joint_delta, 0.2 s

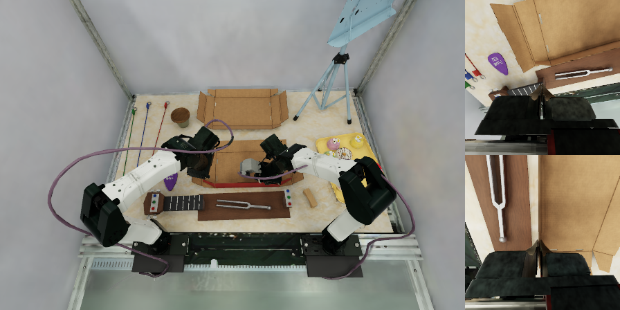R joints 37 91 54 -34 -19 -51, 231 -89 51, 2 45 -89, 100 2 3, 3. L joints -40 79 66 -59 -9 -23, 219 146 144, 32 -9 -94, -26 -97 0, 0. Camera -162 0 960, 50 4 -87, 1 -100 -4

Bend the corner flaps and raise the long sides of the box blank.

R500505506490493508497
